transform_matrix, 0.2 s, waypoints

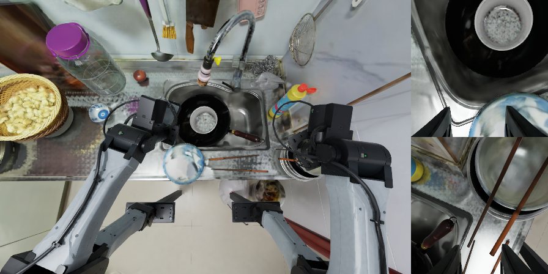R 239 -318 229, 22 -37 -90, -90 -43 -4, 31. L 323 123 172, 41 -13 -90, -35 -94 -2, 42. Camera 151 0 704, 25 -1 -97, 0 -100 1
right matrix: 0.372 -0.903 0.216 0.239 -0.826 -0.428 -0.367 -0.318 0.424 -0.042 -0.905 0.229; gripper: 0.031
left matrix: 0.845 -0.345 0.408 0.323 -0.319 -0.938 -0.132 0.123 0.428 -0.019 -0.904 0.172; gripper: 0.042

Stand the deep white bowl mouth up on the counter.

right matrix: -0.199 -0.974 0.109 0.209 -0.801 0.098 -0.591 -0.344 0.564 -0.205 -0.800 0.195; gripper: 0.030
left matrix: 0.847 -0.442 0.294 0.338 -0.442 -0.894 -0.071 0.034 0.294 -0.070 -0.953 0.065
